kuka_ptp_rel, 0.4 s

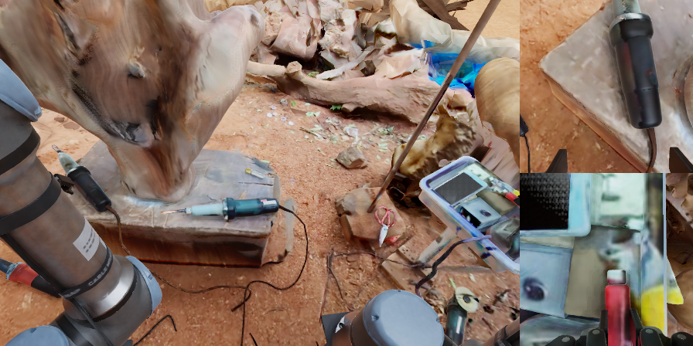R joints -147 -116 -92 -59 105 -81, 299 -870 240, 24 11 -97, 41 -91 0, 22. L joints -43 -102 -138 -15 71 11, 468 480 161, 41 -4 -91, 49 -83 26, 88. Camera -113 1 886, 66 -13 -74, -13 -99 6

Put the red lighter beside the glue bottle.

R: PTP_REL {A1 4.92, A2 7.75, A3 -4.43, A4 -2.96, A5 -0.08, A6 2.07}
R: GRIP(0.0)
